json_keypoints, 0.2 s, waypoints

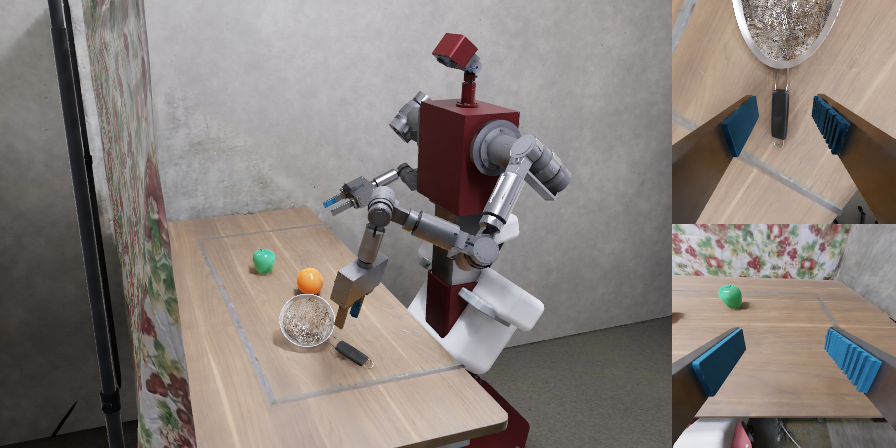R 282 -395 126, 92 -1 -38, 0 -100 3, 74. L 503 341 106, 13 -29 -95, -84 -54 5, 51. Camera 996 1615 844, -32 -88 -34, -94 34 0
{"right": {"points": [170.6, -393.2, 171.8, 281.6, -347.7, 124.7, 281.5, -441.7, 127.4]}, "left": {"points": [486.8, 376.5, 220.0, 473.0, 322.2, 108.2, 532.4, 360.4, 104.6]}}

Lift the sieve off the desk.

{"right": {"points": [170.6, -393.6, 171.9, 281.6, -348.0, 124.8, 281.5, -441.9, 127.4]}, "left": {"points": [496.0, 376.4, 216.3, 479.7, 321.1, 105.2, 541.7, 355.3, 101.7]}}
